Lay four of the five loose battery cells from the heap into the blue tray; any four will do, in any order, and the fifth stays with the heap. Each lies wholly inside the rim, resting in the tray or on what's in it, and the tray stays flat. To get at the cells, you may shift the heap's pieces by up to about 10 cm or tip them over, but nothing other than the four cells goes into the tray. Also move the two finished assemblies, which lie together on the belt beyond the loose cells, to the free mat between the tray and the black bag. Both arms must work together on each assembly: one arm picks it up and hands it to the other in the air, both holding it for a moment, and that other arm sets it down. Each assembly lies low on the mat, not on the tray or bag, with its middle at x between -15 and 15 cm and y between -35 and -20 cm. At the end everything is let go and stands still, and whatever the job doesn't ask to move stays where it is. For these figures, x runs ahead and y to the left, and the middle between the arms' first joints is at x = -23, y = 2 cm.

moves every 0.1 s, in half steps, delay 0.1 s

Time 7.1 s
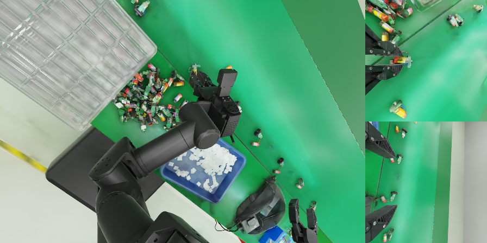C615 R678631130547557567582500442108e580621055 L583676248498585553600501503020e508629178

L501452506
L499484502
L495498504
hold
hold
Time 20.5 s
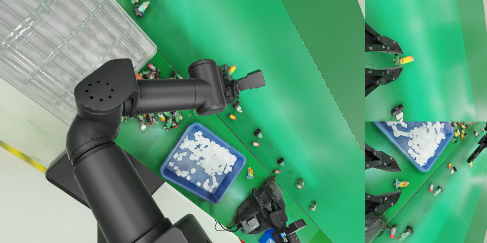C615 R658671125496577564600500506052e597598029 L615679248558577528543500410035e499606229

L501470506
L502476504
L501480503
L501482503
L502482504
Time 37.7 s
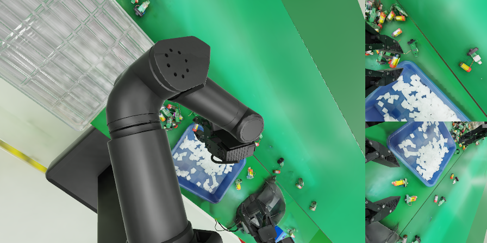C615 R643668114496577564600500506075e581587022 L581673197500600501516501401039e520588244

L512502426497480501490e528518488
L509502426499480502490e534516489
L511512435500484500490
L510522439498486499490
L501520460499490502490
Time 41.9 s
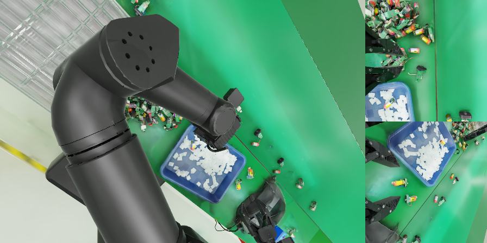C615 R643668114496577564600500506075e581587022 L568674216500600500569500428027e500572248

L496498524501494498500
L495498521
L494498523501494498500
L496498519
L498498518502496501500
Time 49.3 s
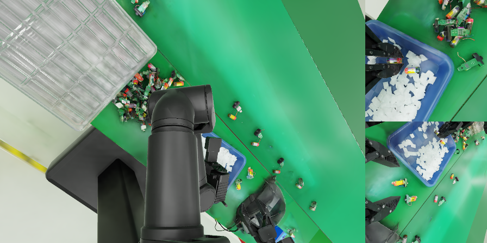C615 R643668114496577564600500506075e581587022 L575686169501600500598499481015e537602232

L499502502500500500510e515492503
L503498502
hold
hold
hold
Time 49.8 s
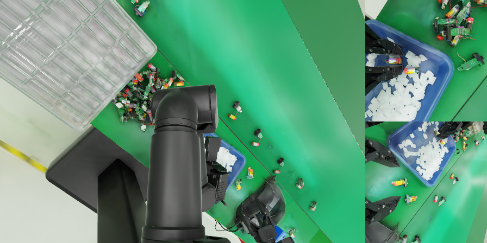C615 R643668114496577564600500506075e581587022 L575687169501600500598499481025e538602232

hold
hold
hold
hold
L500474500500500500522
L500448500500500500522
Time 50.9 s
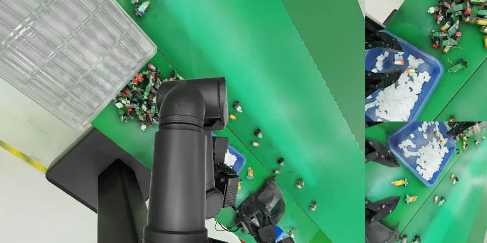C615 R643668114496577564600500506075e581587022 L574674176500600500599500489047e537594238

L503492570501478498500
L502498569500480500500
L497500568500480500500
L500500570501478498500
L499502569500478500500
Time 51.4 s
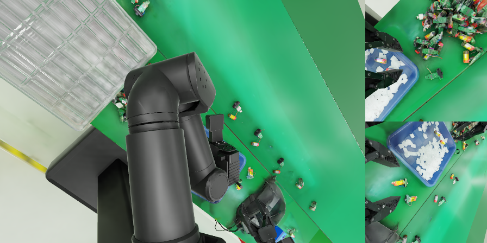C615 R643668114496577564600500506075e581587022 L573673193500600500600500507047e522588244

L499502569500478500500
L499500572501478498500
L498500571501478498500
L499500572500478500500
L499500572500478500500
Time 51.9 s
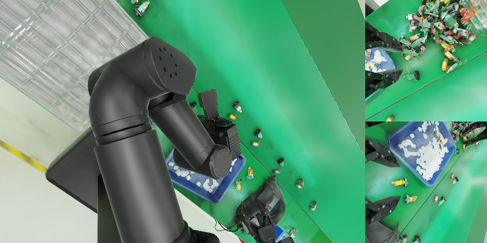C615 R643668114496577564600500506075e581587022 L572673210499600500597501526047e509584246

L499500572501478498500
L500500543501486498500
L500500539501488498500
L497500539500488500500
L497500547502488501500e477504494
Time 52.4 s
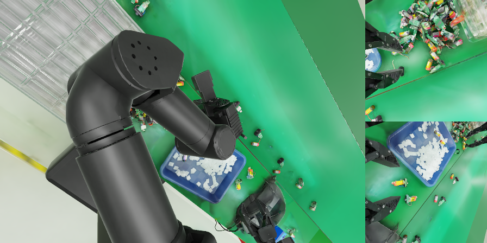C615 R643668114496577564600500506075e581587022 L572673222500600500592500539047e503581246

L500500529500492500500e482512490
L498504521500492500500
L498502521500492500500
L497500522500494500500
L497500522500494500500
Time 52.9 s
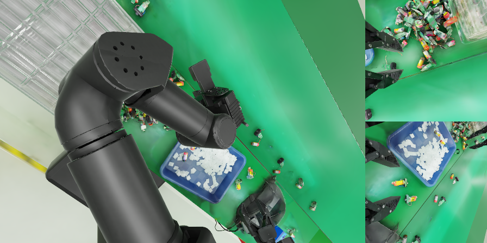C615 R643668114496577564600500506075e581587022 L572673228500600500590500544047e500582245

L499500519
L499500519502496501500e490510493
L499500519502494501500e488512492
L499504509
L499502504
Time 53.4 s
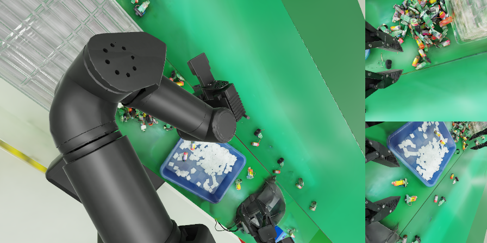C615 R643668114496577564600500506075e581587022 L572674231500600501588500548047e498582244

hold
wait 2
L493524510
L488548521
L486560517
L492558509
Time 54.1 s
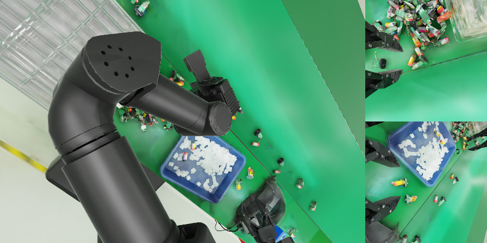C615 R643668114496577564600500506075e581587022 L571681235500600501588499548047e498584243

L494550498e498532484
L495544497e497532483
L492526504
L491508513
L492498519
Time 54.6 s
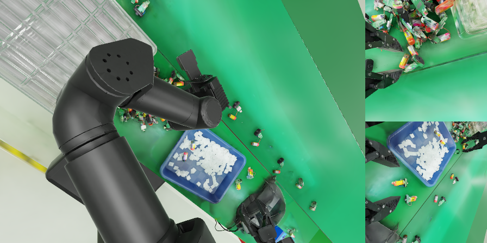C615 R643668114496577564600500506075e581587022 L570689235500600500588500548047e497589241

L492500516
L495500511
L496500509
L498500506500500500460e492506494
L499500504500500500460e492506494
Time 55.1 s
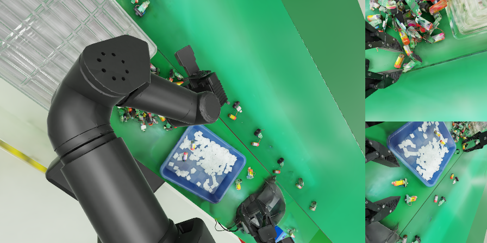C615 R643668114496577564600500506075e581587022 L569689238500600500588500548039e496588241

L497502501500500500462
L498500499500500500462
L500500500500500500462
L500466500
L500434500
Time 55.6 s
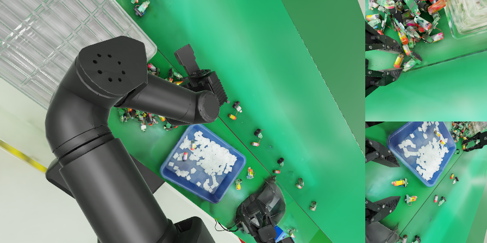C615 R643668114496577564600500506075e581587022 L568687237499600500588501548039e495587241

L505416503
L505416503
L505448503
L505480506
L501496503
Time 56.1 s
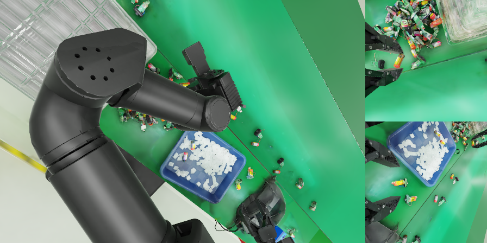C615 R643668114496577564600500506075e581587022 L568673237500600500588500548039e492581243

hold
Le496506495
Le496506495
hold
hold
hold
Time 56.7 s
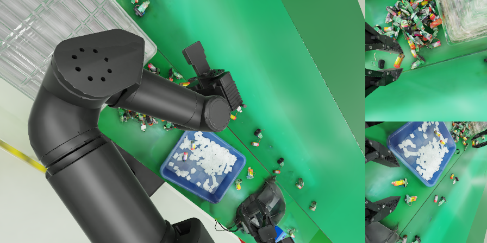C615 R643668114496577564600500506075e581587022 L568673238500600500588500548039e492582242

hold
L510500478500512500490
L519502455500524500490
L525502435498530499490
L525502435498530499490
L525500435500530500490
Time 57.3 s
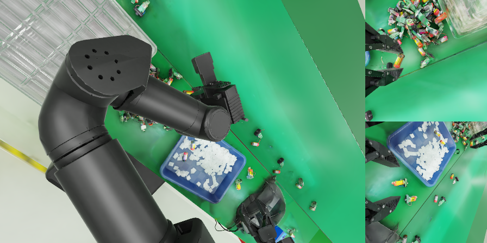C615 R643668114496577564600500506075e581587022 L573673227501600500595499531039e496586242

L525500435500530500490
L526500433499532502490
L525502435499532502490
L527502436500532500490
L524502436500530500490e545510504
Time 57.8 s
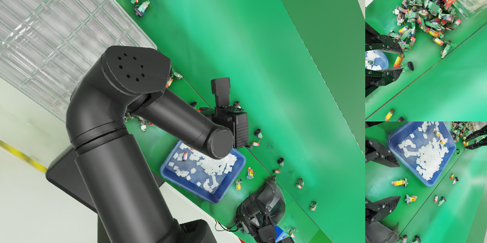C615 R643668114496577564600500506075e581587022 L580673211500600500600500503039e505591241

L524500436500530500490e550506505
L526498440500532500490
L526500438500532500490
L524502439500530500490
L526502438500532500490e562502498
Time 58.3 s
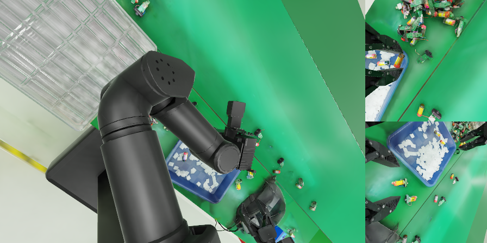C615 R643668114496577564600500506075e581587022 L586673195500600500597500476039e517594241

L526500440500532500490e569496498
L527500443501532498490
L526500440500530500490
L524502439502530501490e574494487
L527502439502530501490e579486486
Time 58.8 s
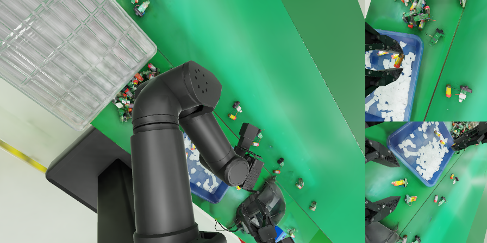C615 R643668114496577564600500506075e581587022 L592673179500600499586500450039e532596238

L526512448503530499490
L524522454501526498490
L512518472500516500490
L506524487500506500490e535482495
L503534495e533480498
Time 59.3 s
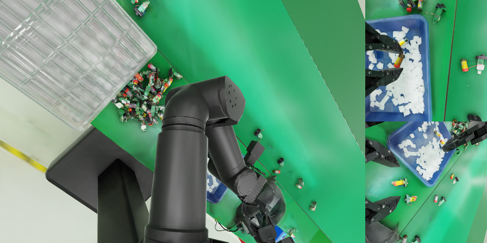C615 R643668114496577564600500506075e581587022 L597678168500600499576499435039e545595234

L503534502504504501490
L500528500
L500516500
L500514500
L500516500e514486500
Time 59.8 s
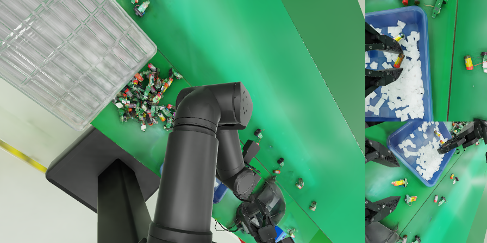C615 R643668114496577564600500506075e581587022 L597683168500600500575500434039e549593233

L498518499e517484500
L501514506
L499516504
L499512502
L498508499500500500514
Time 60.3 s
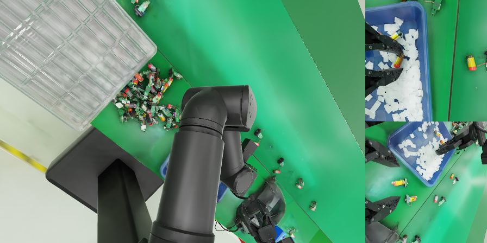C615 R643668114496577564600500506075e581587022 L597687168500600501575500434039e552592233

L499504497500500500512e510490500
L498502499500500500511e509490501
hold
hold
hold
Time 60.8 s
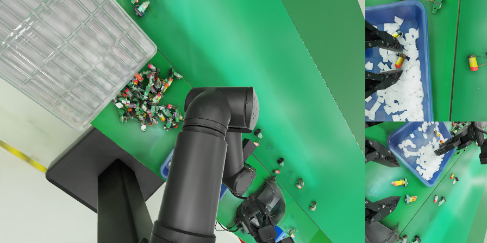C615 R643668114496577564600500506075e581587022 L596686168500600501575501434050e552589234

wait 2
L500472500
L500444500
L502432511498506499500
L495434521498512499500
L485456543499522497500
L476476556499530497500e468436543
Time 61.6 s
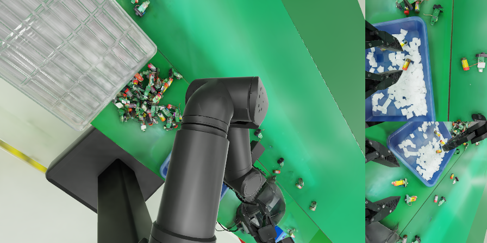C615 R643668114496577564600500506075e581587022 L594674172500600499569499427050e549583239

L468494568503532499500e463438540
L467496570503532499500
L465500568500532500500
L467500570502532501500
L469500571503532499500
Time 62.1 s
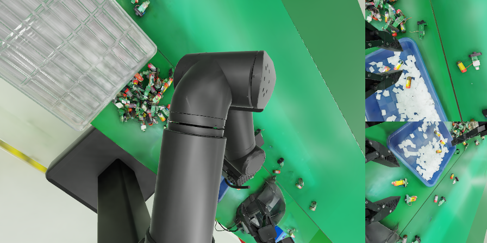C615 R643668114496577564600500506075e581587022 L585673187500600499544499410050e539570247

L469500571503534499500
L466500571502532501500
L469500571502532501500e452480513
L469500571503532499500e450486509
L469500566501530498500
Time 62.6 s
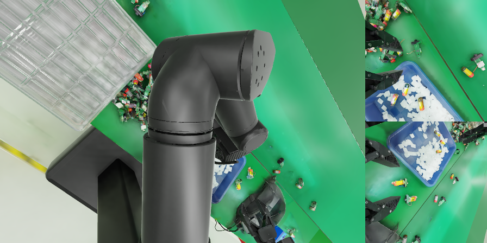C615 R643668114496577564600500506075e581587022 L577673204500600500514500401050e528562251

L467500567500532500500
L465500568500532500500
L467500570502532501500
L467498567502530501500
L480498540502516501500
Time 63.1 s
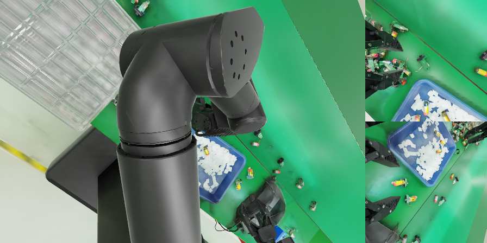C615 R643668114496577564600500506075e581587022 L568674220500600500484500401050e519558252

L482498534500514500500
L479500534500520500500
L479498539502518501500
L485498521500512500500e477504499
L489498519500510500500e477506499
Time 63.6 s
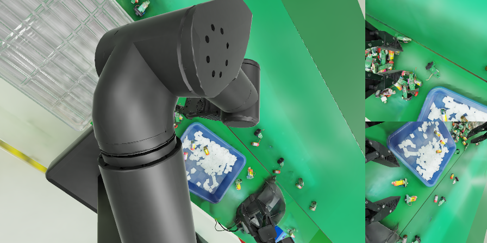C615 R643668114496577564600500506075e581587022 L564674229500600501471501404050e513556252

L490500515500510500500
L492500516500508500500
L491500513499508502500
L491500513500508500500
L491498513500506500500
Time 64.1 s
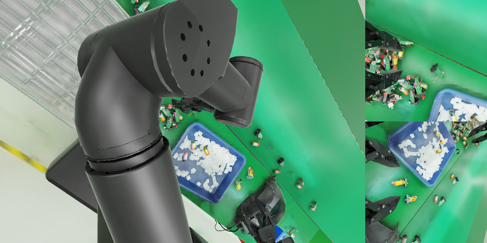C615 R643668114496577564600500506075e581587022 L562674233501600500463500407050e509557252

L489498512499506502500
L492498512
L497500505
hold
hold
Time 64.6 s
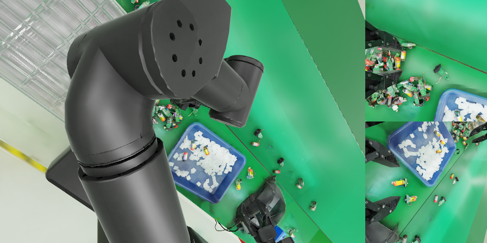C615 R643668114496577564600500506075e581587022 L561674234500600500461500408050e509557252

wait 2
L508524496
L517548490
L511560488
L503560492
L497552498
L496544499
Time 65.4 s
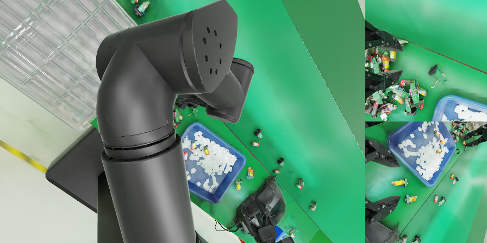C615 R643668114496577564600500506075e581587022 L564686233500600500461500408050e514561252

L499524509
L502508516e496510499
L501500523e487504498
L496500524
L485500519
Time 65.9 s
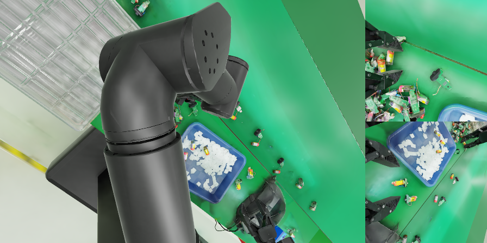C615 R643668114496577564600500506075e581587022 L563689237500600500460500408050e514564252

L480500515
L483500508
L491498503
L497498501501500498460
L497500501500500500460
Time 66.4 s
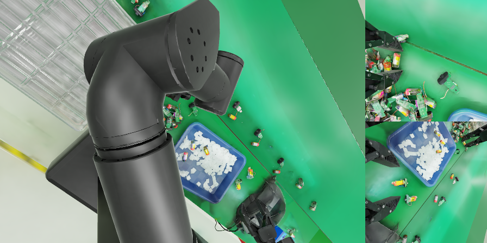C615 R643668114496577564600500506075e581587022 L560689239500600500461500408041e511563252

L498500499500500500460
L500500500500500500462
L500500500500500500462
L500500500500500500462
L508492496
L518484491
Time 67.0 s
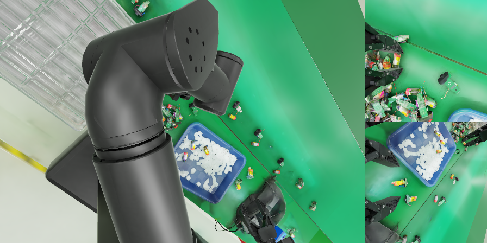C615 R643668114496577564600500506075e581587022 L560689238499600500461500408039e510562252

L521460495
L514438500
L511426502
L511422502
L511452502
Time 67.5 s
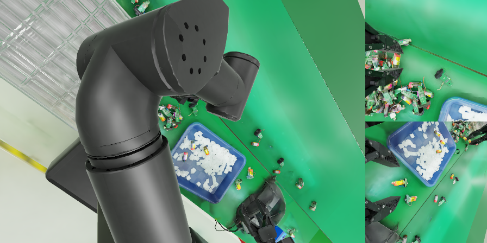C615 R643668114496577564600500506075e581587022 L562674237499600500461500408039e508558252

L509482504e488502499
Le491508499
hold
hold
hold
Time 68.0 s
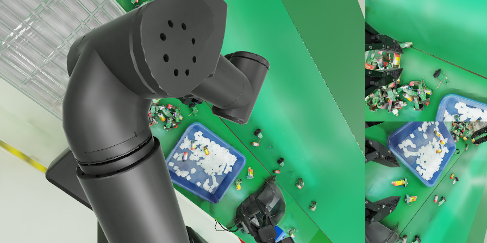C615 R643668114496577564600500506075e581587022 L562673238500600500461500408039e508558252

hold
L507498476
L515500452
L522502435
L522502433
L522500433
L522502433
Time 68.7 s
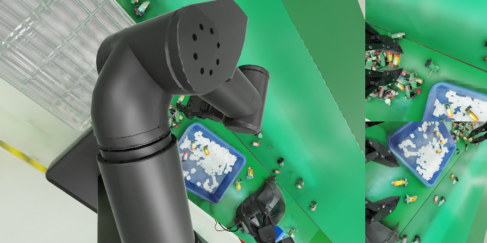C615 R643668114496577564600500506075e581587022 L567673222500600501461501408039e517561252

L523502434
L522502433e544530496
L523502434e543532493
L521504430
L523502431
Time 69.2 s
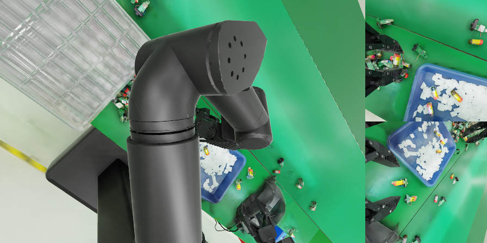C615 R643668114496577564600500506075e581587022 L572673206500600500461500408039e528566251

L523502434
L521504434
L519504433
L517504432
L519504433
